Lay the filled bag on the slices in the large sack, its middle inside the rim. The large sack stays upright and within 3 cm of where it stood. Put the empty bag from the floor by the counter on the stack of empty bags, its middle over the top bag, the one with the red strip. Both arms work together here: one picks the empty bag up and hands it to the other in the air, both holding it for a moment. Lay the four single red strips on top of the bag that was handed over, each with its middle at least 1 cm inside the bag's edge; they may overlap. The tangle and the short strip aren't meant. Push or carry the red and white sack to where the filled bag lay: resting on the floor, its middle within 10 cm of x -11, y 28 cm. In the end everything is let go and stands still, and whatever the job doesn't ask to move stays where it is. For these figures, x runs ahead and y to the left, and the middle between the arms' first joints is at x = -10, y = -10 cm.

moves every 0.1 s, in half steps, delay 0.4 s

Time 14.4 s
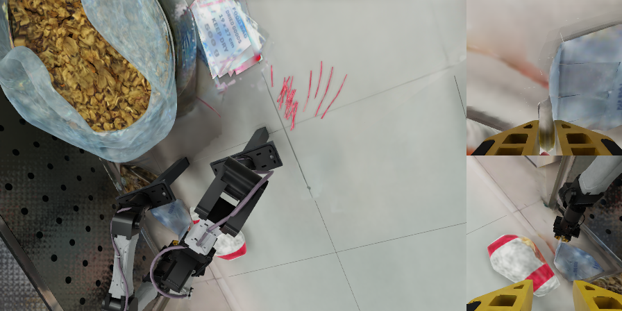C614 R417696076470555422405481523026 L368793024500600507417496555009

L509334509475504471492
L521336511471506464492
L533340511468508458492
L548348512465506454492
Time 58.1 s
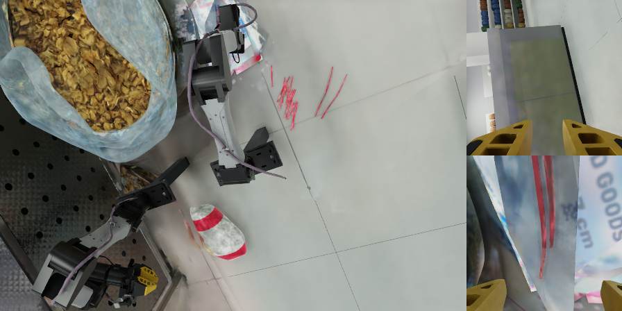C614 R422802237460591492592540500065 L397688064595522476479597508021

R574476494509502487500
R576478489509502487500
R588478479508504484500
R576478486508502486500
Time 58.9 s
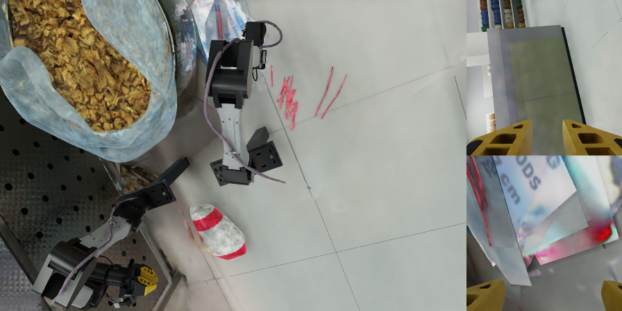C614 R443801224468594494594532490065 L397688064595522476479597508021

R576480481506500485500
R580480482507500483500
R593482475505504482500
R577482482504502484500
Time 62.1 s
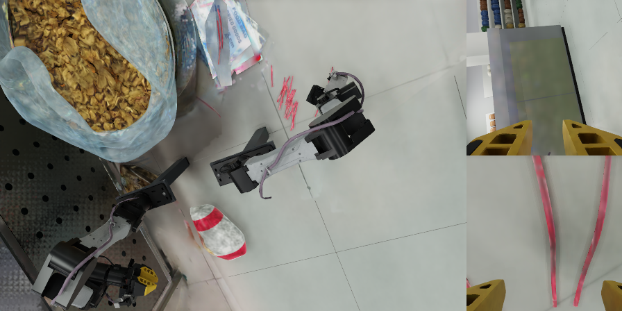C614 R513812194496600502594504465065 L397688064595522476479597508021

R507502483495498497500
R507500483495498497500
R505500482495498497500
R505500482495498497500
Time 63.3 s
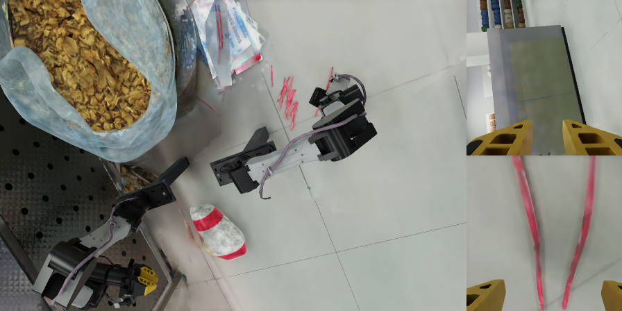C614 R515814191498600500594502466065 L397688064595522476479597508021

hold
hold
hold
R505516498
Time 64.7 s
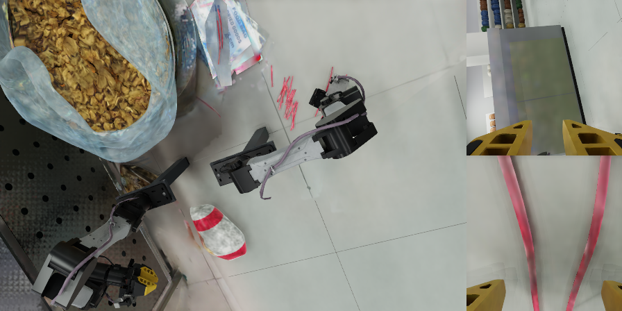C614 R515821189496600499594503465065 L397688064595522476479597508021

R513510509
R513506509
R513506509
R513506509
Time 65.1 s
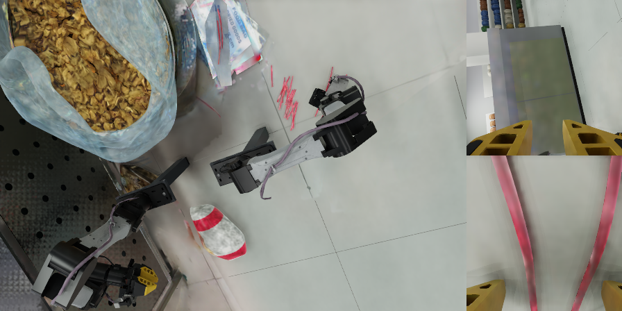C614 R515824189496600498594503466065 L397688064595522476479597508021

R513506509
R513506509
R513506509
R513506509
R513506509501498498460
R513506509501498498460
R505504507503498499460
R497504505504500502474
R495504504504500502490
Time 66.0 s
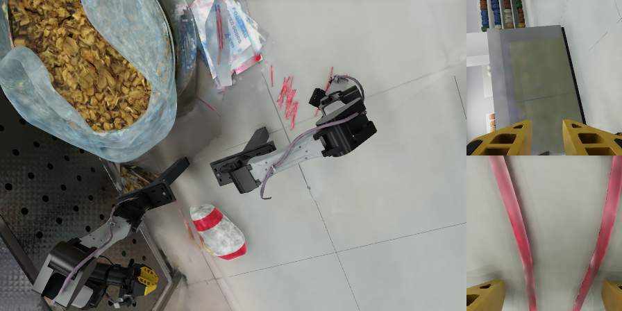C614 R516824189497600498594502466044 L397688064595522476479597508021

R495504504502500501491
R495504504502500501491
R496478503
R496454503
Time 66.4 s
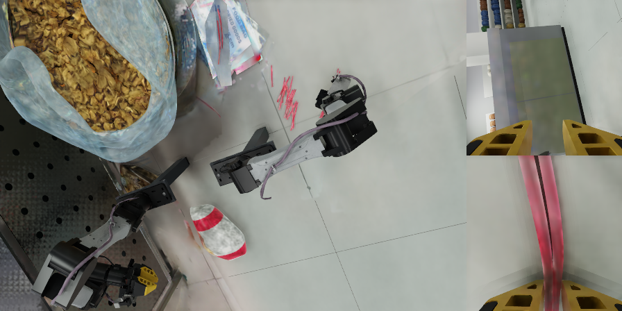C614 R517824190498600498594501466010 L397688064595522476479597508021

R497428505
R515408515
R539422530508500493491
R540446531509500491491
R525468520506500494491
R514476512
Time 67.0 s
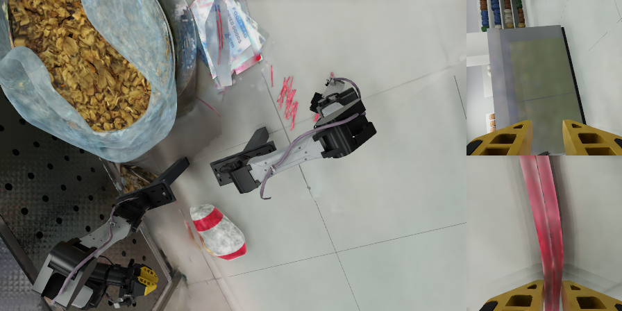C614 R512819186494600496594504466010 L397688064595522476479597508021

R518476514
R518476514
R518478514
R516484513
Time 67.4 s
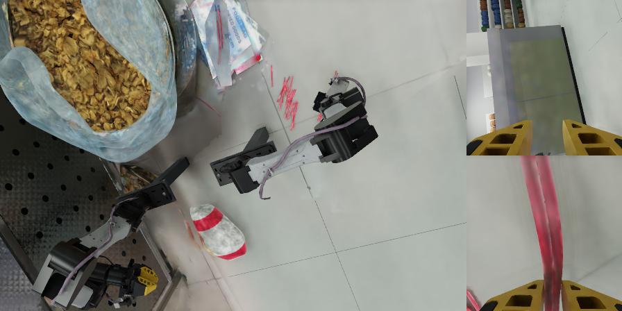C614 R515815188496600498594503466010 L397688064595522476479597508021

R507492508
hold
hold
hold
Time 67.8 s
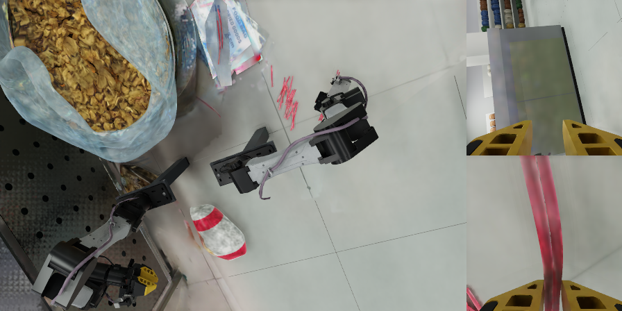C614 R517812190498600499594501466010 L397688064595522476479597508021

hold
R479482509 L492528494507502508500
R459462521501500503491 L483554489514506516500
R446448533 L477576492525508520500
R466460534 L483564502532508512500
R460470533502502501491 L482566504534508513500
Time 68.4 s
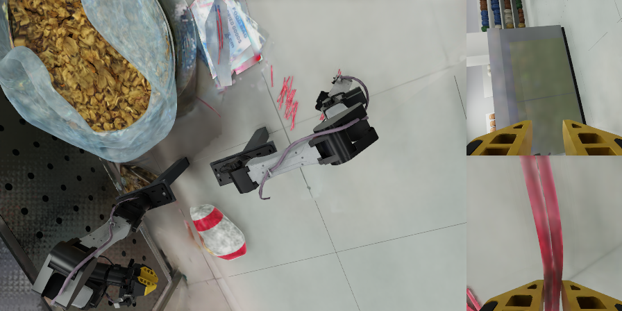C614 R516811190497600499594502466010 L396688063594523476478597507021

R446476533503500504491 L478572499530510516500
R430474538502498505491 L474582498532512521500
R451480533 L482564504528510515500
R453488536503500504491 L483564507531512514500
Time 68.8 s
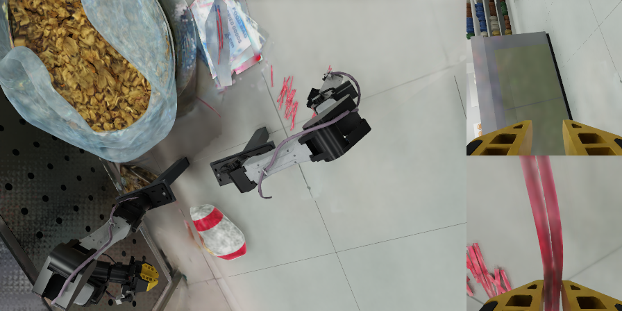C614 R508804194496600499595503468010 L393698060591533474470594514021

R444492538502500508491 L478570504529514518500
R428492541502496510491 L474578502531516519500
R444494533502498508491 L480560508528512515500
R445496534502500508491 L480560508528514515500
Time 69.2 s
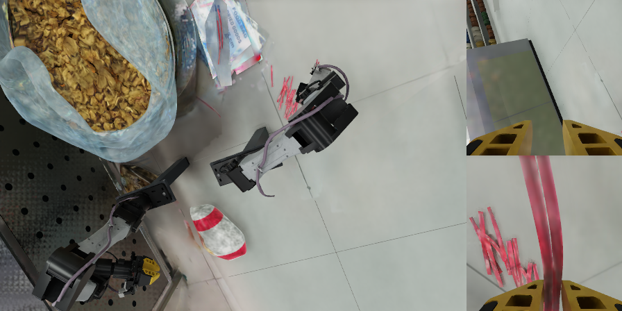C614 R498800199493600499596506473010 L390708058586544473462589523021

R440496536502498508491 L478566504526514519500
R429494544502496510491 L475576505528518520500
R444494536502498508491 L481560510526514514500
R446496537502500508491 L480558512528516515540
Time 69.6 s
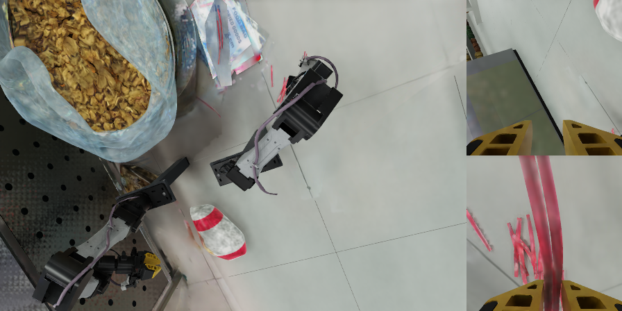C614 R489799205489599499597510477010 L386717057579554472456583534021

R442496544504498509491 L478564507525518518540
R431496554503496511491 L474572506527520521540
R450496551505498507491 L484558514526516514534
R449496552507500508491 L481556515526516516523
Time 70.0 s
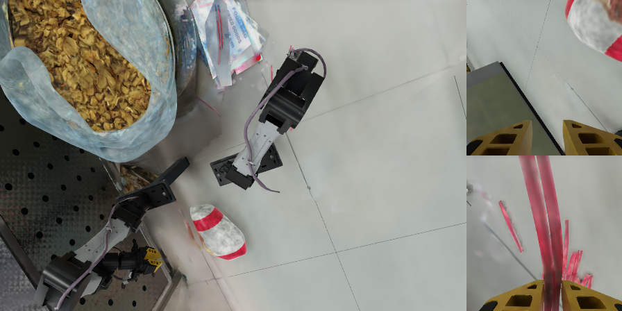C614 R478799209484599498597515482010 L382726056572563471451576544041

R442494553506498510491 L478560511522518518507
R430494560505496512491 L476568512525520520500
R445496552505496507491 L484554517524516515500
R446496550505498507491 L486554518523516517500
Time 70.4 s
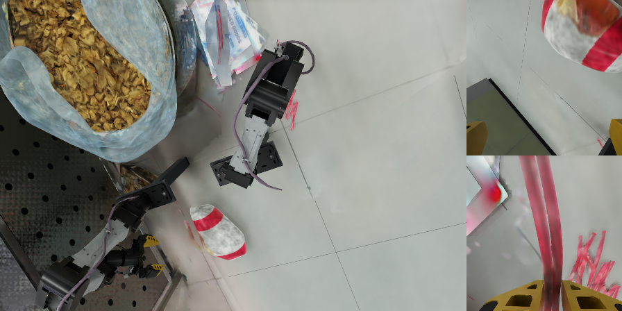C614 R468798214480598497597520487010 L378734055564571471449568554093

R441496550504498509491 L481558515521518520500
R429496557505496512491 L478566516524520522500
R442496549506498510491 L482552520523518517500
R442498546503498511491 L482552520522518518500
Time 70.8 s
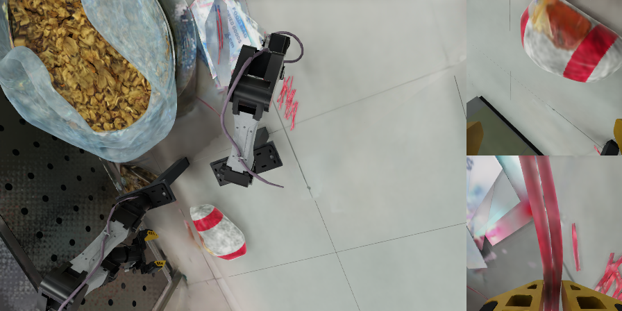C614 R458797220475597497597524492010 L375742054555578470449559562093

R436500543501496512491 L477554517521520520500
R424500553502494513491 L476562519522522523500
R439504538502496510491 L482550522520520518500
R438510531499496511491 L481548524519520519500
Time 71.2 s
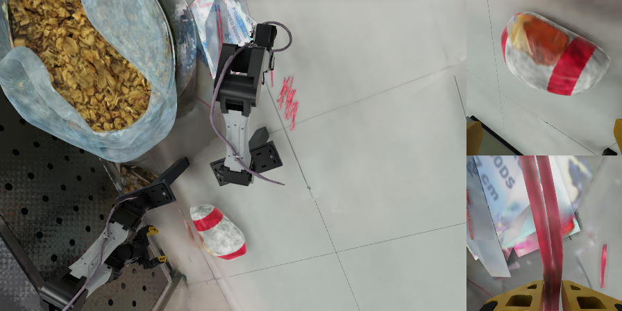C614 R448796227471596497596529496010 L372750054545585472450551570093

R435512529497494510491 L474552523518522521500
R424516536498492512491 L472558523519524524500
R440520520497494510491 L479546527519520519500
R442538510495498509491 L476548528518522521500
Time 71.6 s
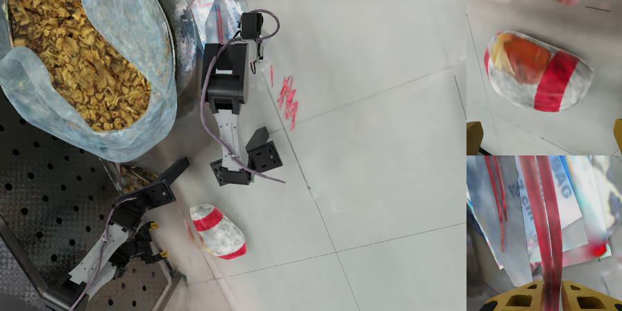C614 R438794235466594498594534501010 L369757054535590473452542577093

R440554506494498508491 L471554525516524525500
R435562506492498507491 L469558529518526526500
R437574498493498505491 L465562536521530529500
R446584494494502503491 L459564535518534534500
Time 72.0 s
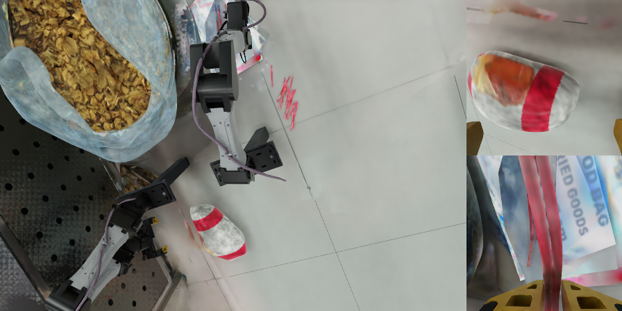C614 R428793242462592499592538507010 L366765055525593475457534583093

R465578486493504501491 L464552533516530529500
R475570482494504499491 L460556537515532531500
R479562489496504500491 L451560533510536537500
R480562496 L445570543510540541500
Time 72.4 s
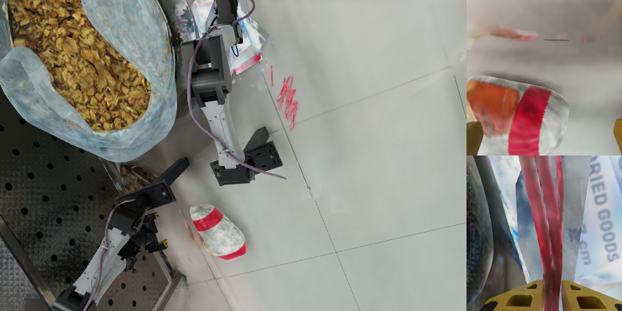C614 R418801244459591496591541509010 L362774057511597478463525590093

R481566490 L443568551511544542500
R487554486 L441564555508544545500
R492542485 L439558556504544548500
R497530489 L440552566501544546500
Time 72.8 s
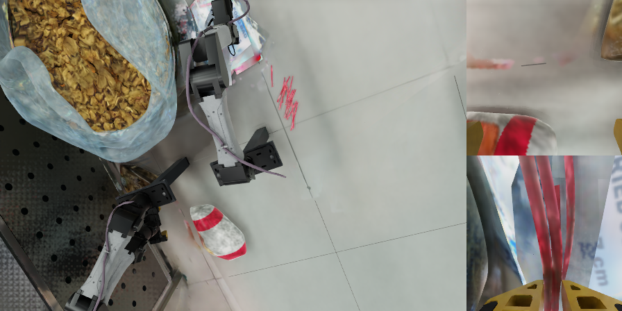C614 R414808244459591496591541508010 L357785061494598481475517595093

R498526492 L438546569498546546500
R498528490498500499515 L441538573495544547500
R498528490498500499515 L443532576491544547500
R508494489498500499511 L456514556495532536500
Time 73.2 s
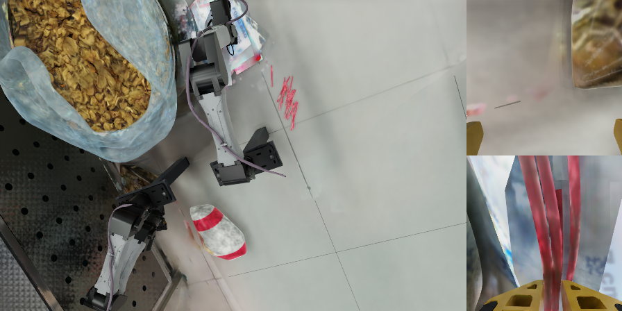C614 R412812243459591495591541507010 L350796068473595484491514599093

R517456493 L469500538500522525500
R523424499501502498500 L476490507498512517500
R515418519505500498500 L481490501497508514500
R521404541516502495500 L484492500498506512500
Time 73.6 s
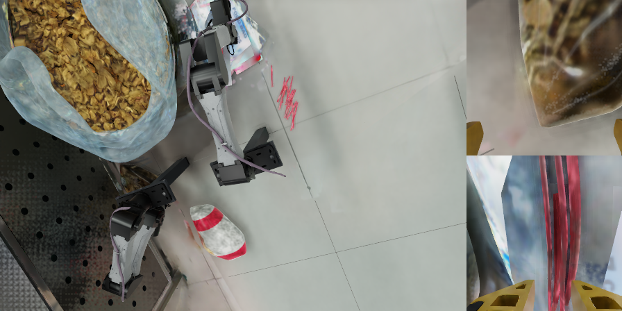C614 R412814243459591495591541507024 L344804080455588488508517598093

R534402534522502489500 L485492503501504512500
R545400522520502484500 L489494503500502509500
R540424523517500484500 L492496502501502507500
R546426524525502479500 L498498504
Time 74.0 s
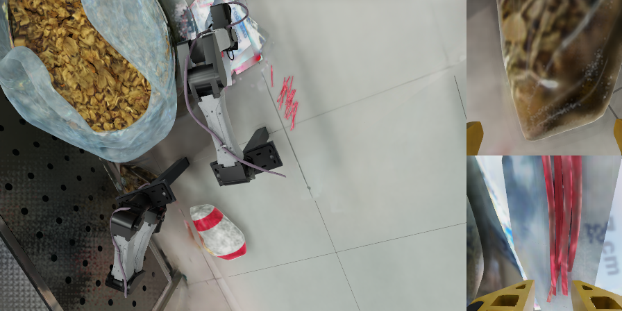C614 R414806239460591493591540506024 L343803080451587490511518598093

R557424517531504471500
R552432512526504473500
R553432519528504469500
R551436518529504470500
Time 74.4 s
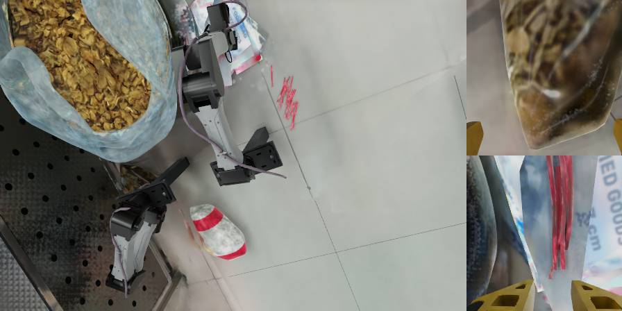C614 R418795241465594501593535508024 L341802080447584490511519598093

R552436512528504469500
R540450514519504476500
R535454514518502480500
R532458512518502480500
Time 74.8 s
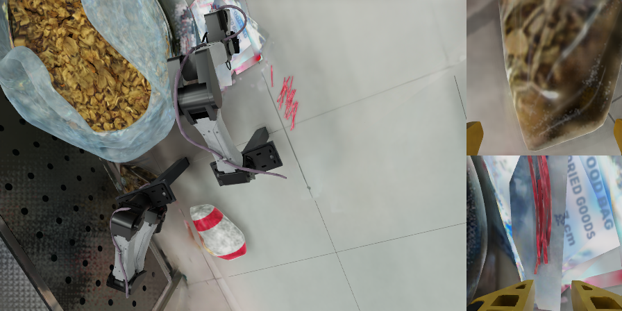C614 R425786240477596513597522509024 L341802081447584490512518598093

R529456509517502482500
R525458513516500483500
R523460512515500485500
R521460511515500485500
